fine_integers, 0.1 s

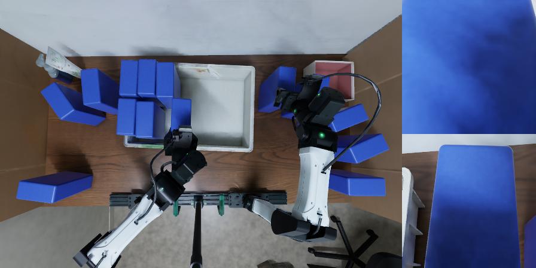R 481 -354 264, 74 -7 -67, -10 -100 -1, 92. L 334 63 261, 82 9 -56, -2 -98 -19, 68. Camera 289 -12 867, 6 0 -100, -1 -100 0
48123,-35400,26439,28334,-1399,12688,9188,33437,6342,26131,-26356,1647,-13855,6750

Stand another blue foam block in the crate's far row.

48135,-35402,26453,28328,-1398,12698,9300,33471,7245,26106,-26127,1630,-14167,5579
